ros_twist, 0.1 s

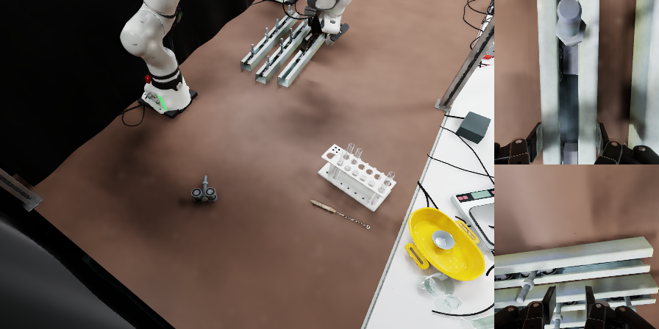R 392 -71 129, -42 4 -91, -13 -99 1, 34. L 348 201 28, 0 0 -100, -100 -1 0, 57. Camera 843 -1145 870, -36 46 -81, 84 54 -7

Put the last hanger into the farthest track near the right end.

right_twist: {linear: {x: 0.116, y: -0.293, z: -0.003}, angular: {x: -0.08, y: -0.42, z: -0.45}}
right_gripper: {position: 0.034}
left_twist: {linear: {x: 0.000, y: 0.000, z: 0.000}, angular: {x: 0.00, y: 0.00, z: 0.00}}
left_gripper: {position: 0.030}
